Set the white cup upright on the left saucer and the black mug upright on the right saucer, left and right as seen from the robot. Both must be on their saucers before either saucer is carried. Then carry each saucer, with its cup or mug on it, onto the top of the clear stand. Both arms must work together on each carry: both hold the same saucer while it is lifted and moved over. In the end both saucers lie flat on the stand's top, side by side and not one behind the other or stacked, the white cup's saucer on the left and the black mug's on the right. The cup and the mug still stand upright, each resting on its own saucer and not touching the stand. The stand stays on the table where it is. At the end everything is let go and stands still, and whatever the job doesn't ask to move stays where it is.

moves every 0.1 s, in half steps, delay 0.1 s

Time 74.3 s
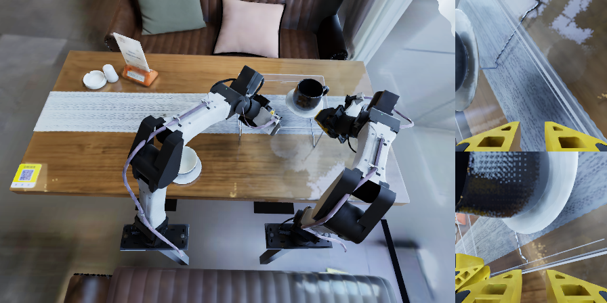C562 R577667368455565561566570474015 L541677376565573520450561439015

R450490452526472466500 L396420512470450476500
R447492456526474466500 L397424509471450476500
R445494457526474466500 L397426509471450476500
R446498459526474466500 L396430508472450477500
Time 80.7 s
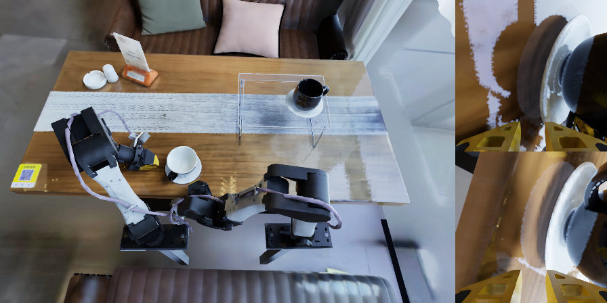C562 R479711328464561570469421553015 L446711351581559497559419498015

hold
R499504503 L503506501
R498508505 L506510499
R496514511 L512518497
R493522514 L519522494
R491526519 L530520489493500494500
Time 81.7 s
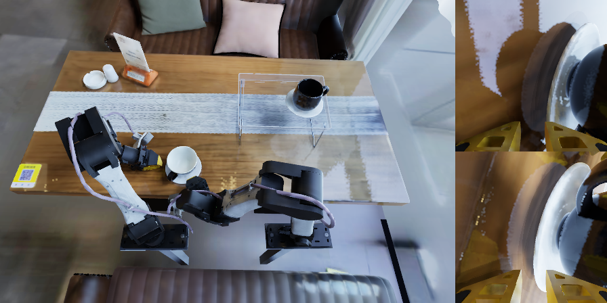C562 R477711333464560571471420553015 L448714352580561499561421496015

R493520514 L534508487493500494500
R493518514 L533508485493500494500
R493518514 L533506485491500495500
R494518511 L530506484491500495500
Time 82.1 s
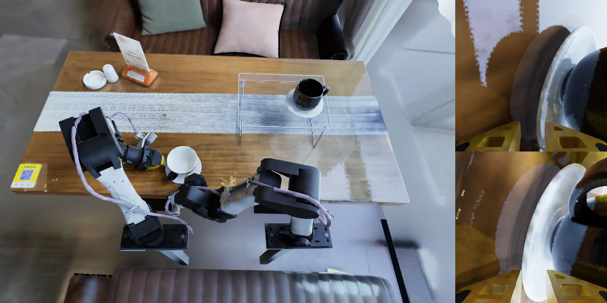C562 R475711335464561571470421553015 L451714352580561499561421496015

R496516511 L528504485491500495500
R498514510 L522504486493500494500
R498514510 L518504487493500494500
R499514507 L515504489495500494500
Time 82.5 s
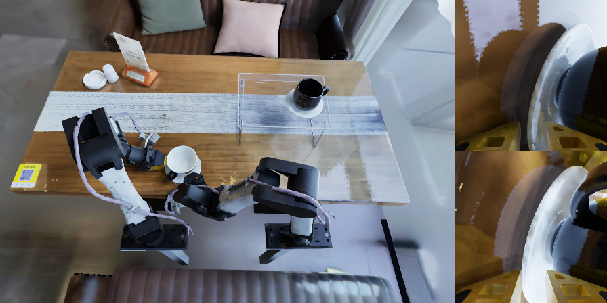C562 R475711336463561570469421553015 L453714352579561498561421497015

R499514507 L515504489495500494500
R499512507 L515504489495500494500
R499512507 L514504487495500494500
R502512504 L511504491496500495500
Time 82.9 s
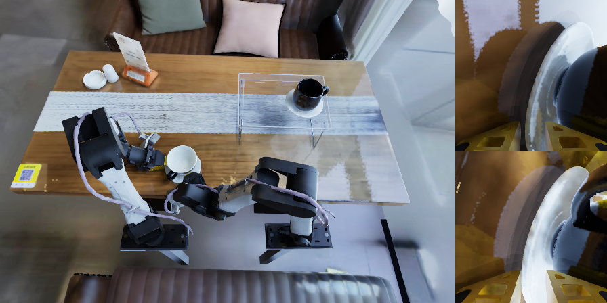C562 R474712336464562570469421553015 L454714351580560498560420497015

R503508503 L507504492
R504506500 L504504494
R504506500 L502506495
R504504500 L502506495
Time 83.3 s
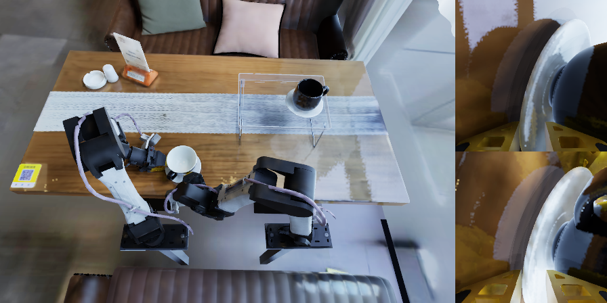C562 R474712337464561570469421553015 L455714351581559498559419498015

R504506500 L502506495
R504506500 L502504495
R504506500 L502504495
R504504498 L500504496
R504504498 L500506496
R504504498 L500504496
R504504498 L500504496
R504504498 L500504496
R504504498499500498486 L500504496498502501485
R504504498499500498486 L500504496498502501485
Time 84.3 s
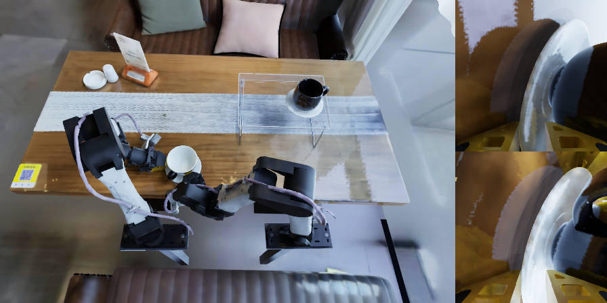C562 R474713337464561570469421553011 L455714351581559498559419498011

R500498500501500502494 L502498499497500499494
R500498500501500502494 L502498499497500499495
R500498500501500502494 L502498499497500499495
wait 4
R500494500 L502494499
R500490500 L500488500
R503472503500500500494 L503472503500500500495
R507456506 L505456506
